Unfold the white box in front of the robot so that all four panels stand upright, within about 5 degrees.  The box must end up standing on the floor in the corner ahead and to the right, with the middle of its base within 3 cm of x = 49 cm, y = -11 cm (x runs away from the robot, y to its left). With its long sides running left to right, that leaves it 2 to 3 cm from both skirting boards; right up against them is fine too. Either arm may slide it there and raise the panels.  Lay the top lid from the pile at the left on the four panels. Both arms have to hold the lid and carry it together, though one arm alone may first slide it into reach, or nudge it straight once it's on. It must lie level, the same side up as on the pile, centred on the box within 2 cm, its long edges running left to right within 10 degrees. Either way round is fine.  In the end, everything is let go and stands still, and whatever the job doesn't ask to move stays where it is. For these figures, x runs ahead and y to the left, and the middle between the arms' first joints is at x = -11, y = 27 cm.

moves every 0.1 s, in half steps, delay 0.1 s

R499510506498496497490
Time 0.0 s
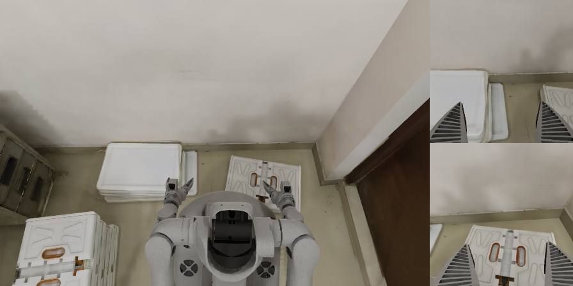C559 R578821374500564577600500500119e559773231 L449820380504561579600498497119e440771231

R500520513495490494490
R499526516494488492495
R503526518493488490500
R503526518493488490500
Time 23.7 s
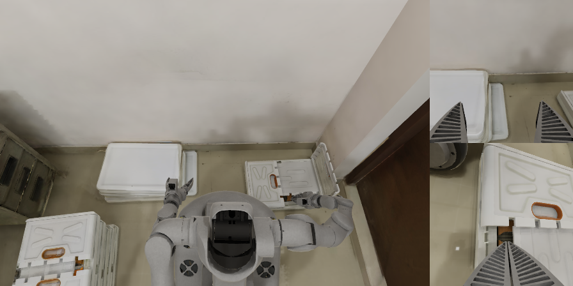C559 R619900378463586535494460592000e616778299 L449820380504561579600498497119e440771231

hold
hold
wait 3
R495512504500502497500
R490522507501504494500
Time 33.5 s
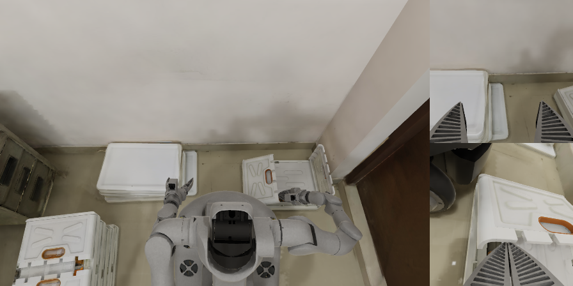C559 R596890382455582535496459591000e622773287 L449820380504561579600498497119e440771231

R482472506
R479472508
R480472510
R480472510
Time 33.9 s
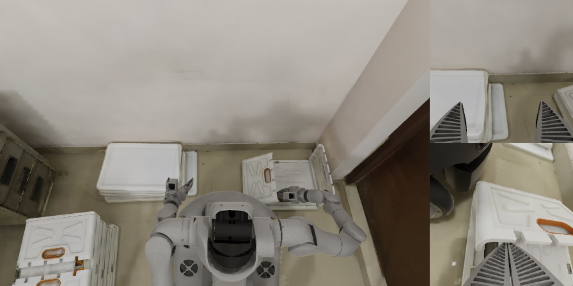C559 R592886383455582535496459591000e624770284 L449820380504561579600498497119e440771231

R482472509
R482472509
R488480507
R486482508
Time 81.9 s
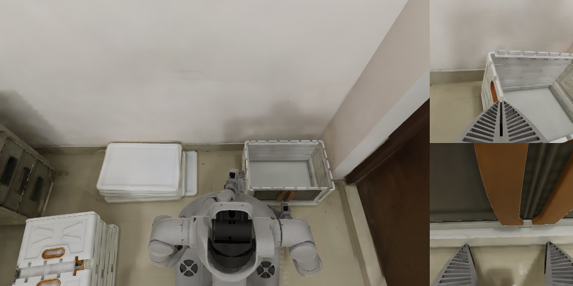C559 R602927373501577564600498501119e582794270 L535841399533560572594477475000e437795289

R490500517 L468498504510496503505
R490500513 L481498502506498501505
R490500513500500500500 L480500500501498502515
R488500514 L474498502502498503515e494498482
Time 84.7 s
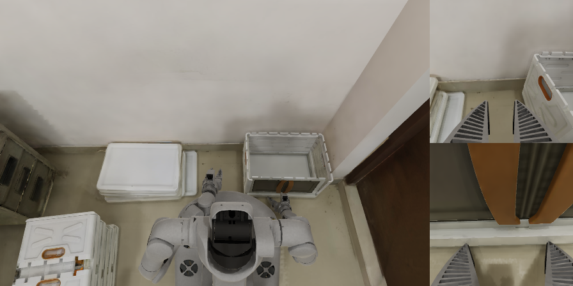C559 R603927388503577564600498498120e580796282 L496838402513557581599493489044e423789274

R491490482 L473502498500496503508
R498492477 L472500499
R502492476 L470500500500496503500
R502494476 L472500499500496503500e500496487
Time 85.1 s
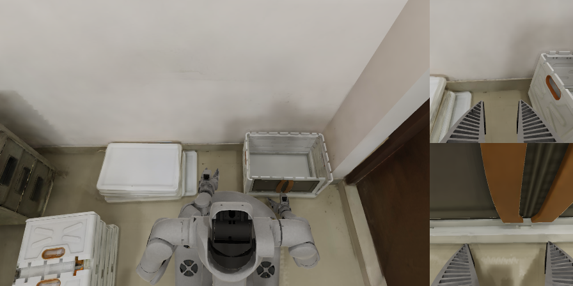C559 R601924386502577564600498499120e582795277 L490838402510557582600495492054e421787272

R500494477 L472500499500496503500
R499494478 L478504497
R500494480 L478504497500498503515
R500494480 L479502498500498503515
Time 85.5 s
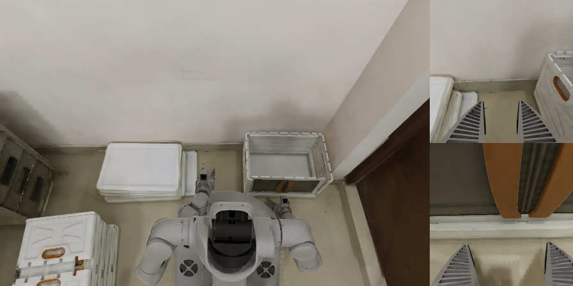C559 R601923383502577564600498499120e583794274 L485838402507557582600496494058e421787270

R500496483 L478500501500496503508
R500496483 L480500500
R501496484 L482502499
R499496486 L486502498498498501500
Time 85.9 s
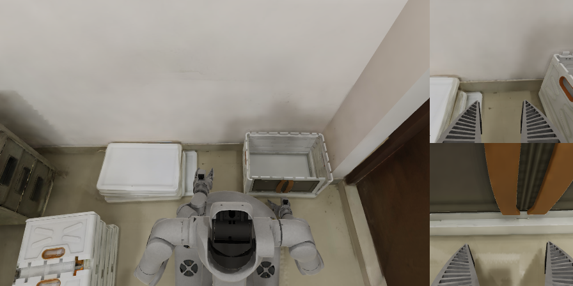C559 R601922381502577564600498499120e584794270 L480837402505557582600498496068e420786269

R500498487 L490502497
R499498488 L488502497
R499498488 L488504497500498503500
R500498490 L493504498
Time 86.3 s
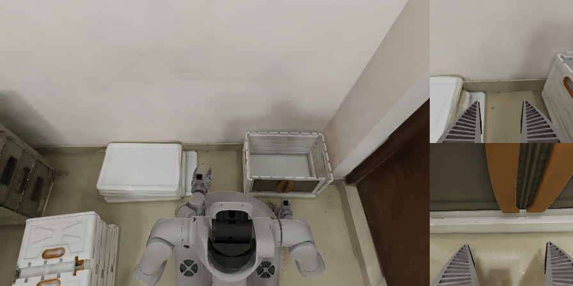C559 R601921379502577564600498499120e584793268 L478837402503557582600499497068e419785268

R500498490 L490502500
R500498490 L487502500
R500498490 L490502500
R500498490 L493500500
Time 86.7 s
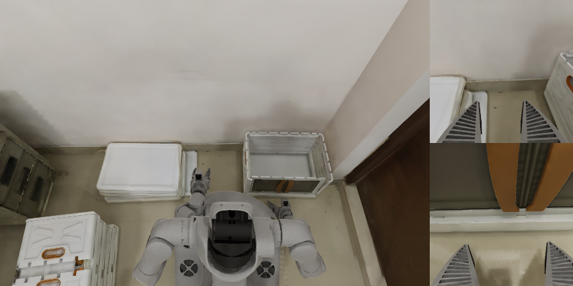C559 R601920378502577564600498499120e584793267 L476837402502557582600500497068e419785268

R500498490 L494500499500498500500e506502495
R500498490 L494500499e508502494
R501498492 L493502498
R500498490 L492502499
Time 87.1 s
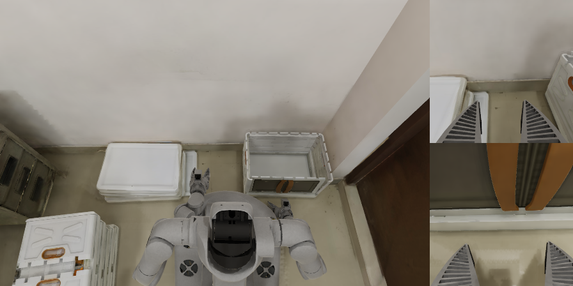C559 R601920377502577564600498499120e585792266 L475837402502557582600500498068e419785267

R500498490 L492502499498500501500
R498498491 L492500499
R500498493 L496502498
R501500494 L499504498
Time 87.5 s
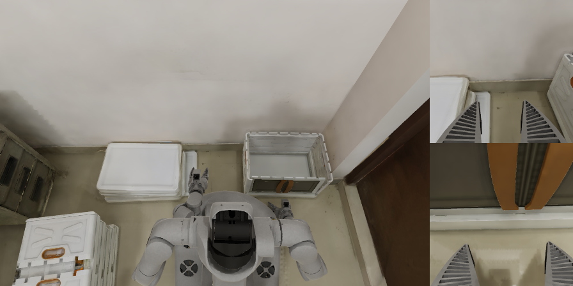C559 R601919377502577564600498499120e585792265 L473837403501557582600500498068e418784267

R501502494 L500504497
R499502496 L500504497
R499500496 L500504497
L500504497
L500504497
R499502496
R499502496
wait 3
R502488499500502500469
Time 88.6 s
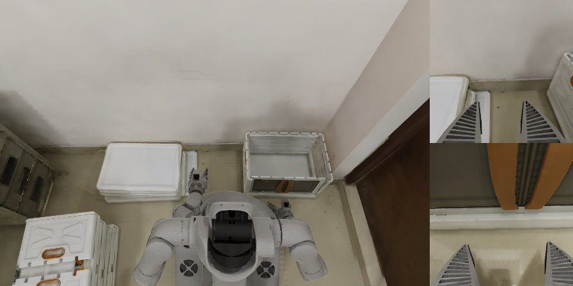C559 R601919376502577564600498499120e585792264 L473837402501557582600500498068e418784267

R503476500500502500469
R504470499500500500487
R504472499
R504472499
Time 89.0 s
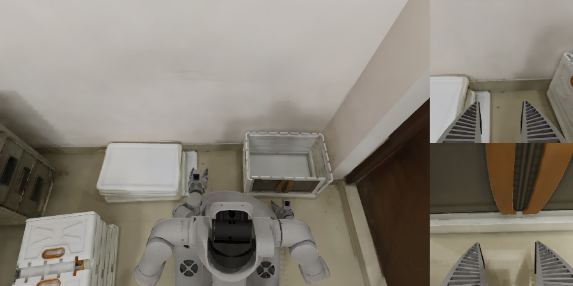C559 R602915377502577564600498499087e587790262 L473837402501557582600500498068e418784267

R504472499
R504472499
R503474500497500500500
R503474500497500500470
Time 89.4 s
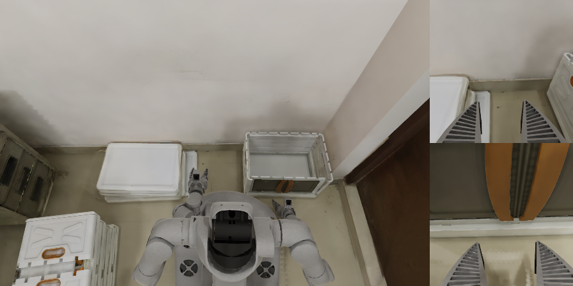C559 R603909377502577563600498498087e590788258 L473837402501557582600500498068e418784267

R503472500498500501470
R504472499500500500487
R503472500
R502472499
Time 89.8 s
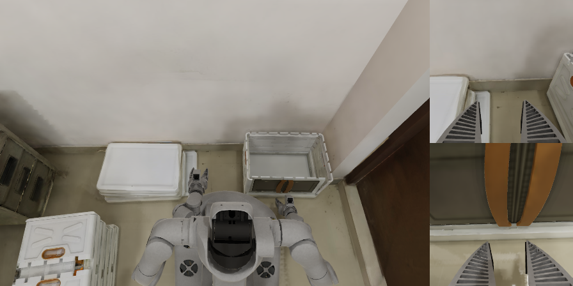C559 R604904377502577563600498498056e592787256 L473837402501557582600500498068e418784267

R503470500
R503470500497500500500
R502474499
R502474499498498501470
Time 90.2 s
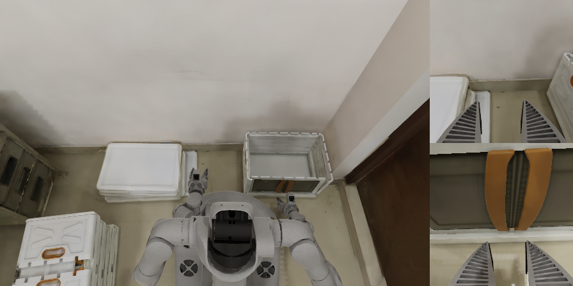C559 R604897378503578563600498498056e594784254 L473837402501557582600500498068e418784267

R503474500498498501470
R501472502500498500487
R500470500
R503470500
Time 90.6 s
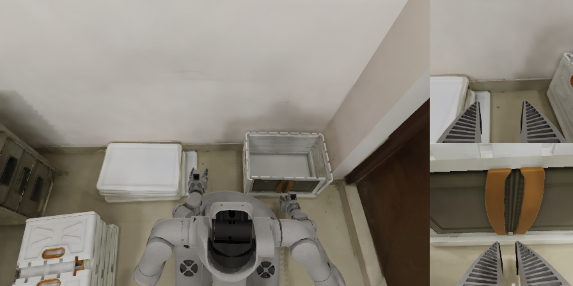C559 R605892378502578563600498499025e596783252 L473837402501557582600500498068e418784267

R503472500497500500500
R503472500
R501474502
R501476502498500501484
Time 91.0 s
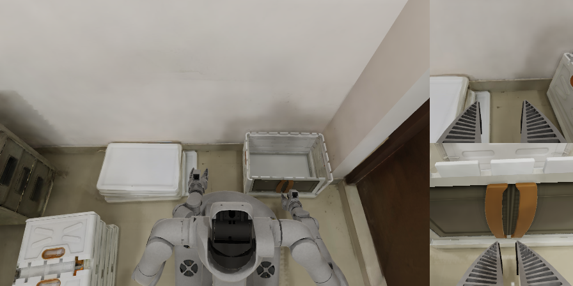C559 R606886379502579562600498498025e598781251 L473837402501557582600500498068e418784267

R501474504498500501484
R502470506499500498494
R501470504
R501470504
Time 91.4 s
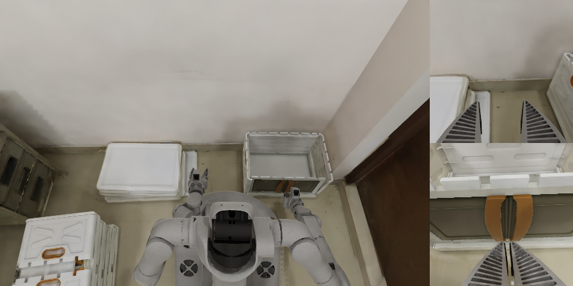C559 R607881379503579561600498498007e600780251 L473837402501557582600500498068e418784267

R501472504
R501472504498498501500
R502476503
R501476504
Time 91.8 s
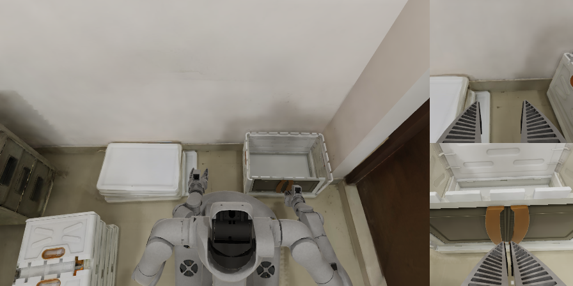C559 R608875381503579561600498498007e601779251 L473837402501557582600500498068e418784267

R498474507497500500500
R500472510
R501468514
R502466516
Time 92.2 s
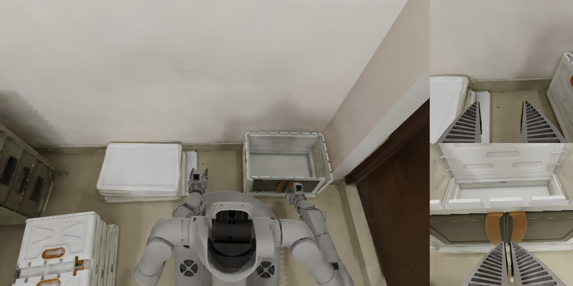C559 R608870381503580559600498498007e602779252 L473837402501557582600500498068e418784267

R501468514498498501500
R501468514
R501470514
R500472517499500498493
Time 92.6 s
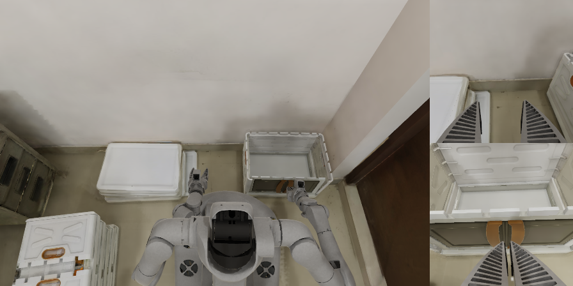C559 R609865383502581558600499498007e604779254 L473837402501557582600500498068e418784267

R503472520499500498493
R504470525
R504470525
R501470524498500501500
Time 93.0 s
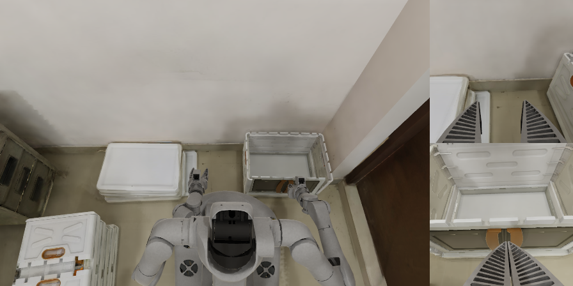C559 R610861386502582557600498498000e605781258 L473837402501557582600500498068e418784267

R501470524
R502472523
R503482528499498498500
R501488532
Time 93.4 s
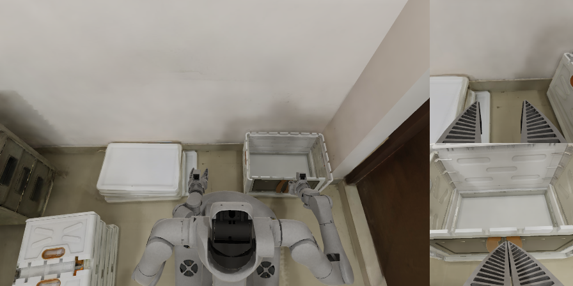C559 R610857389502583556600499498000e606782263 L473837402501557582600500498068e418784267

R499492536e519500538
R498496534e522496536
R503494538500500500500
R500492537
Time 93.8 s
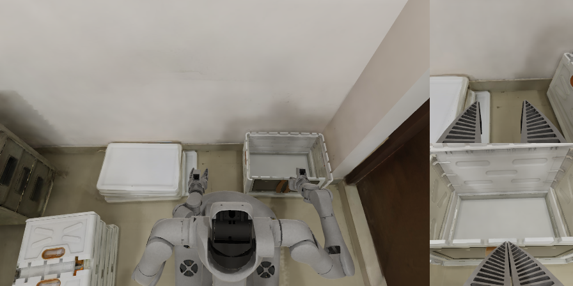C559 R611856396502583555600499498000e608782271 L473837402501557582600500498068e418784267

R498494534497500500500
R498506527e520492530
R496514525e523486520
R506518525
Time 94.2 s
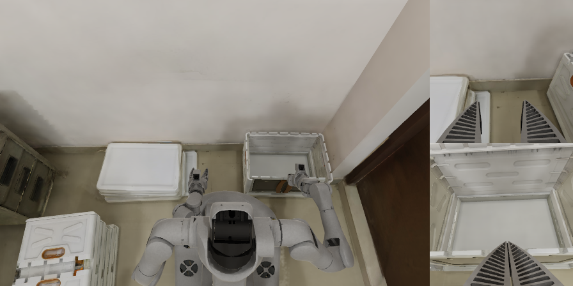C559 R610857400502584554600499498000e610783277 L473837402501557582600500498068e418784267

R501518524
R499518526
R497516522
R498518514
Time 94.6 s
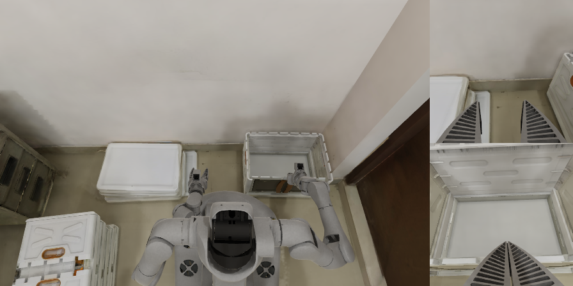C559 R611861404503584554600498498000e611782279 L473837402501557582600500498068e418784267

R498522507
R497524502
R496514491
R494506479
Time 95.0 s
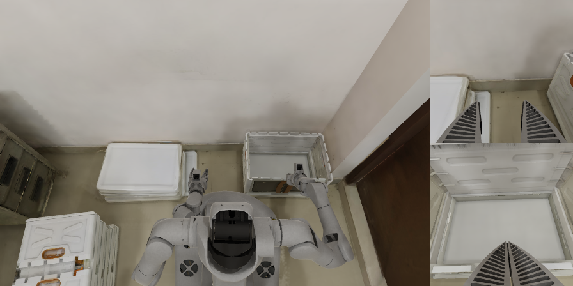C559 R611865404503584554600498498000e610783279 L473837402501557582600500498068e418784267

R496504471
R497504472
R497490482
R497476492503498500500
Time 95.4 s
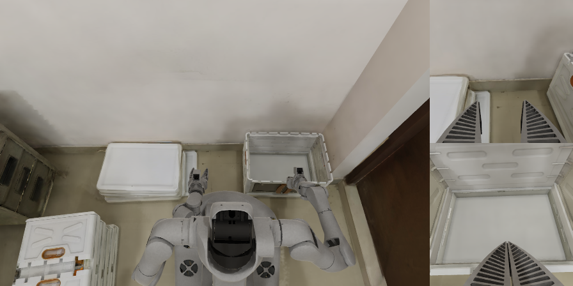C559 R611866399503584554600498498000e611782275 L473837402501557582600500498068e418784267

R495472494
R494472492
R496472495503500500500
R496472495
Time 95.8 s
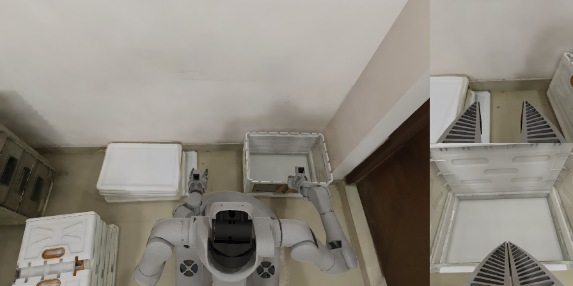C559 R611859399502583556600498498000e612780272 L473837402501557582600500498068e418784267

R495474494503500500500
R497472492504498499500
R496474488504498499500
R493474488506498501500
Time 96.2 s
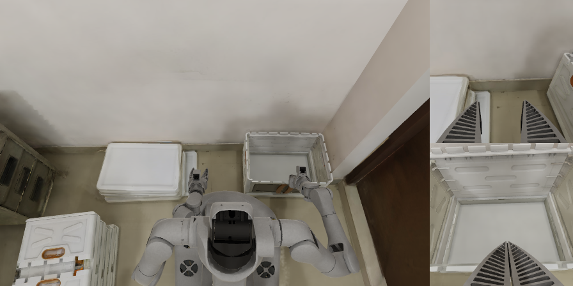C559 R612854397503582558600498498000e612779270 L473837402501557582600500498068e418784267

R493472490506500501500
R493472490506500501500
R494472492506500501500
R494472492506500501500
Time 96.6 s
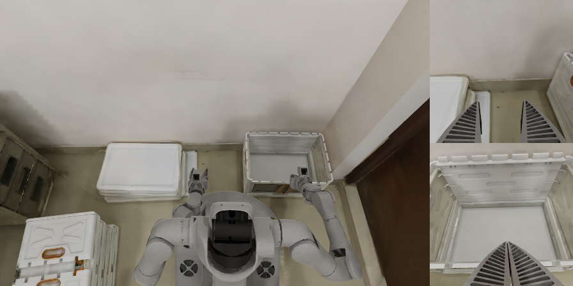C559 R611848395503579561600498498000e612778265 L473837402501557582600500498068e418784267

R494482495
R493494498
R496498501
R497496502
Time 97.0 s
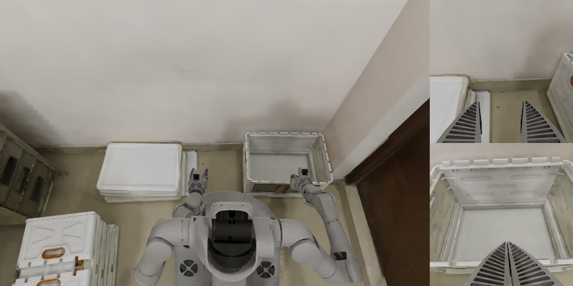C559 R611846395503578562600498498000e612777263 L473837402501557582600500498068e418784267

R497496502
R498496504
R500496503
R500496503
R497498502
R497498502
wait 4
L490506503501498504500e501502502
L458522511501498514500e495498504
L412540523502498526500e485494506
L371556532503500538500e474486509
L338566531503502548500e468482511
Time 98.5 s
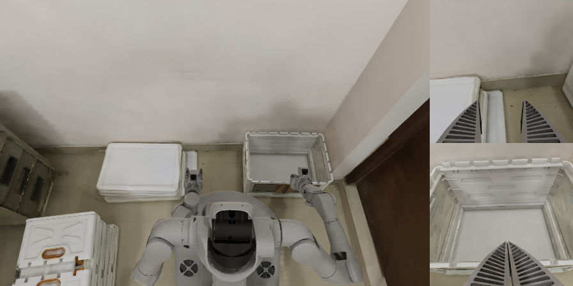C559 R611846395503578562600498498000e612777262 L461844405493556582599514499068e416783268

L312566529499504556500e464478512
L291562522496508561500e461476514
L279552516492512566500e459472516
L275544504486514568500e460470517
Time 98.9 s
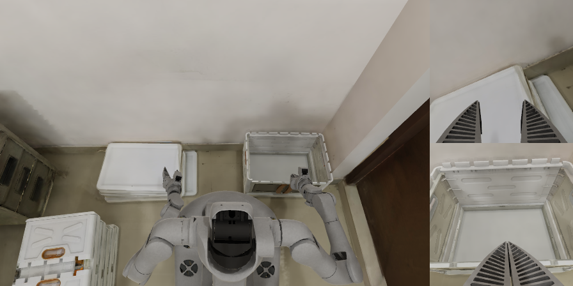C559 R611846395503578562600498498000e612777262 L420856410474550583585553495068e409779270

L277534493482514566500e462470516
L285524484478514561500e465470516
L302518474474512555500e469472516
L324510469473510548500e474474515
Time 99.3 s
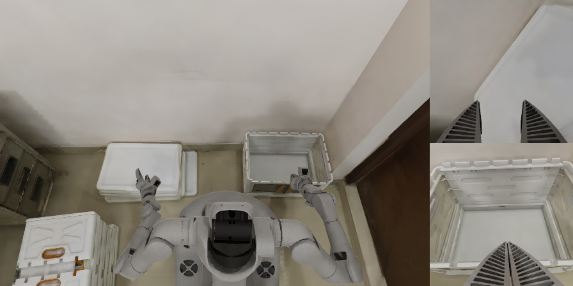C559 R611846395503578562600498498000e612777262 L375863408459546579551583478068e402773273

L353504468477506540500e478478514
L391500472482504529500e483482510
L436498485488504517500e489490506
L478498497495502506500e497496502
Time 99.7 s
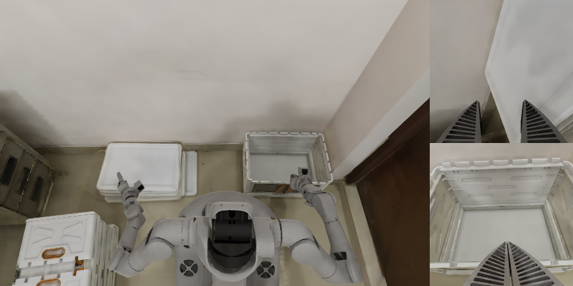C559 R611846395503578562600498498000e612777262 L347864401450546574527589463068e398769275

hold
L502498503
L502498503
L502498503
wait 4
R496494498503500500525 L497508510
R491488494506500501525 L496516518500504500500
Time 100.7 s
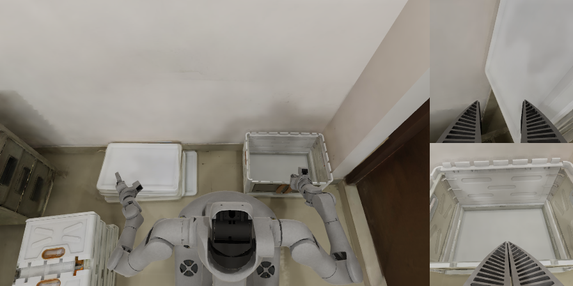C559 R610845395502578563600499498007e611777262 L346865402450547573526589461068e398769276

R493488490504500499518 L495518524
R497488490504500499500 L495516526503504500500
R498486491506500498500 L496514528
R496486491 L495514526502504499500
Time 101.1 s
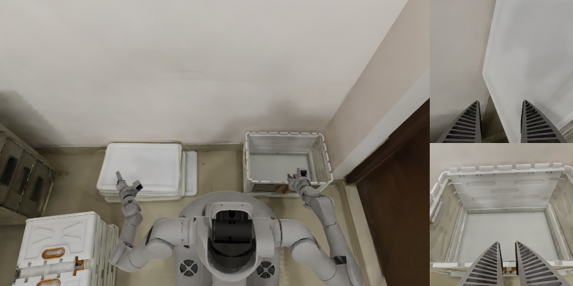C559 R607843394502575566600499499024e610776257 L345869406452546574524589461068e398770281

R494484489506500498526 L497516520
R493480488509502498526 L497520512
R489480486507502500514 L500522510
R492482486507500500500 L500520510
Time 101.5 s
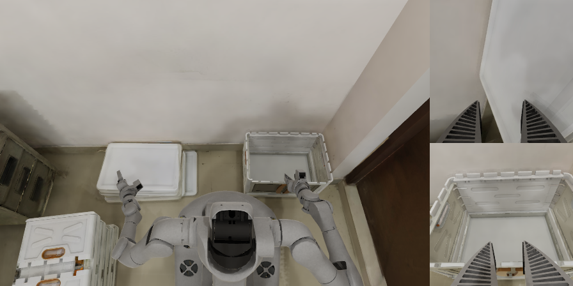C559 R603839392501572570600499499048e608775252 L344874408453547575524588460068e399772285

R503488490 L500510507
R498492491502500499526 L502504503
R497486492504502499526 L504504502
R498484491506502498514 L504506502
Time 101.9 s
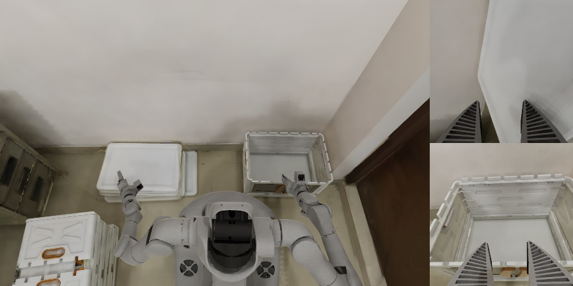C559 R601836390501569572600499499072e607774248 L344875409453546575524589460068e400773288

R500488490 L502504503
R498490491503500498500 L501502502
R502490493506502498500 L503504500
R501492494 L503504500
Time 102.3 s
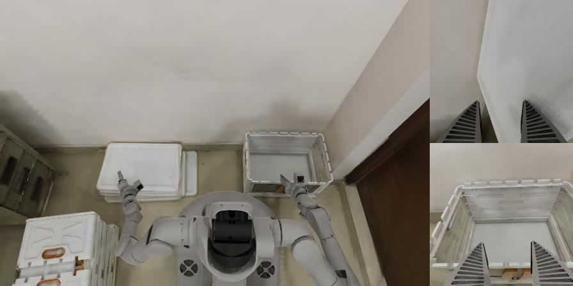C559 R601833389503566575600498498073e605772245 L344876409453546575524589461068e400774288

R496496491500500500527 L503504500
R497496492502500499527 L503506500
R498496491502500499514 L504506499
R497496492 L504506499
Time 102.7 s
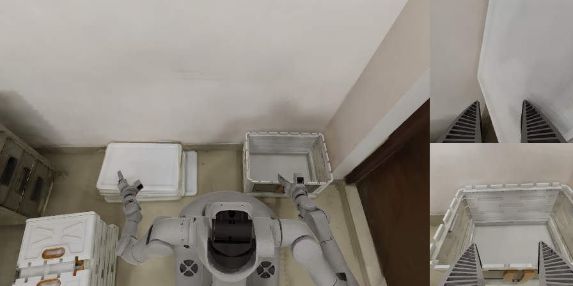C559 R600832389502565576600498498098e604771243 L344876409453546575524589461068e400774289

R498498494502500499500 L506508498
R501496494 L505508496
R497498492503500500500 L505508496
R498498494 L505510496
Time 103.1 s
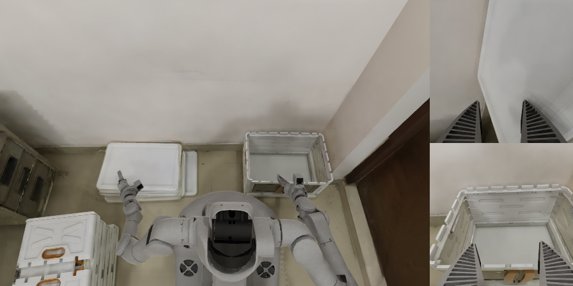C559 R599831388503564577600498498099e603770241 L344876409453546575524589461068e401774289

R497498492 L505510496
R495496494 L505510496
R498498494502500499500 L506512495
R501500492 L506512495
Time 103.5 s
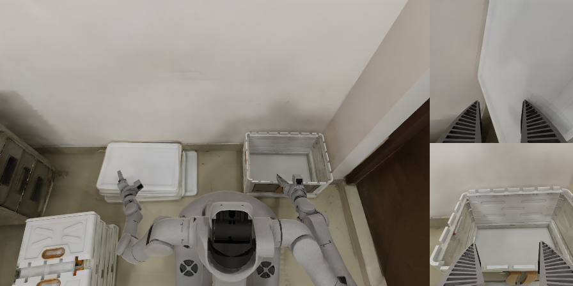C559 R597830388502563578600499498099e603770239 L344876410453545576524589461068e401774289

R497498492 L506512495
R498498494502500499500 L506512495
R502500496 L506512495
R502504496 L506512495
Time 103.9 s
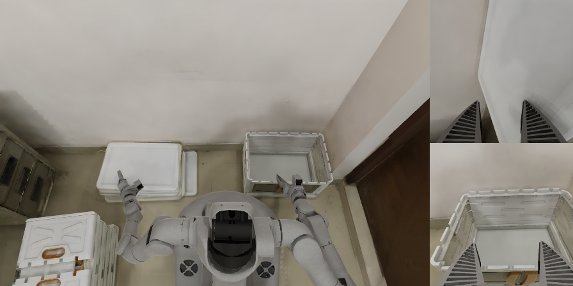C559 R597829387502562579600498498099e602769238 L343876410453545576523589462068e401774289

R502504496 L508512494
R502504496 L507512492
R502504496 L507512492
R503504498 L508512494
R503502498 L508512494
R503502498 L507512492
R503504498 L507512492
R503504498 L508512494
R503502498 L508512494
R503502498 L507512492
R503504498 L507512492
R493502498497500502500 L516512485
R483502500495502506500 L526510478
R482500503496502508500 L528510474
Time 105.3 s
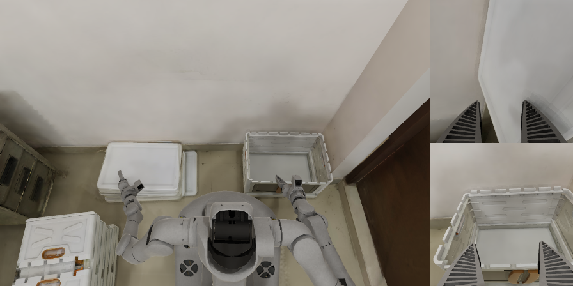C559 R595829386501563578600501498099e602770238 L346876409453545576524589462068e401774288

R481498504498502507500 L527510472
R478500501495502506500 L527508472
R478500501495502506500 L527508472
R481500504495502506500 L525508474
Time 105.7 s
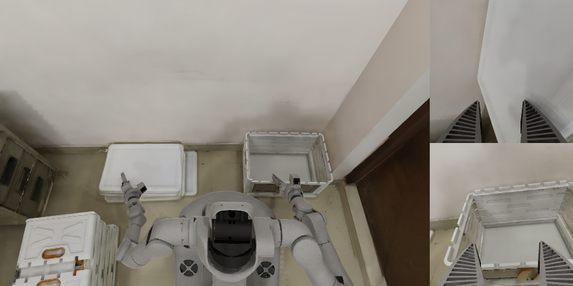C559 R591829387499565576600506497099e601773241 L350876406453545576524589461068e401774283

R482502503495502506500 L522506476
R482500503498502507500 L521508474
R481500502498502507500 L522508473
R478500501495502506500 L522508473
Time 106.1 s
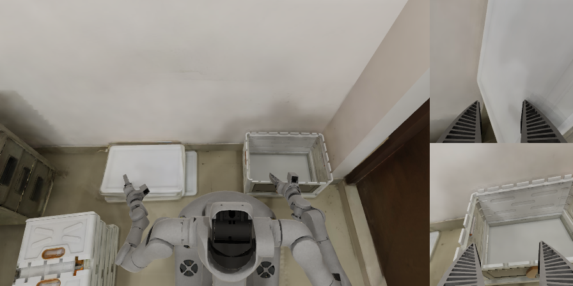C559 R586829388496567574599512495099e599776244 L355876402453545576524589461068e402774279

R478500501495502506500 L523508470
R480498503496502508500 L523508470
R480500503496502508500 L523508470
R480500503495502506500 L524508472
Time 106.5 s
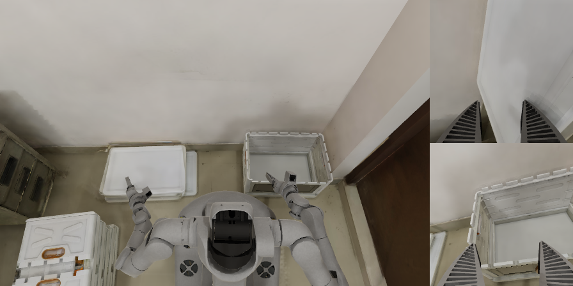C559 R581829388493568573598518493099e597779247 L359876398453545576524589461068e403775275

R482502503495502506500 L521510474
R482502503496502505500 L522510476499502498500
R481504502495502506500 L526510475
R481502502495502506500 L529510476497504500500
